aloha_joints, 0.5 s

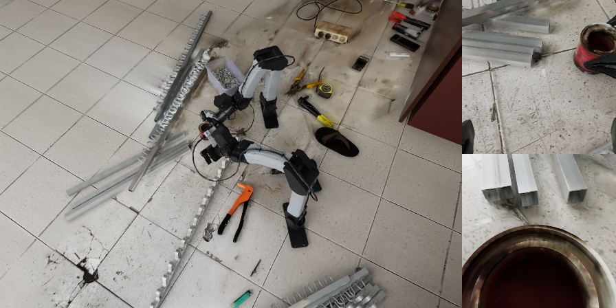R joints 15 87 22 29 -4 -1, 345 -208 38, 76 27 -59, 32 -95 -3, 73. L joints -43 94 68 -15 6 5, 331 -21 165, 47 -59 -65, -78 -63 0, 98. Camera 325 724 1282, -6 -53 -85, -99 11 0
[-0.750, 1.645, 1.191, -0.265, 0.109, 0.092, 1.00, 0.258, 1.517, 0.385, 0.498, -0.071, -0.018, 0.74]

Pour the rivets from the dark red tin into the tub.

[-0.750, 1.645, 1.191, -0.265, 0.109, 0.092, 1.00, 0.260, 1.518, 0.379, 0.510, -0.046, -0.026, 0.69]
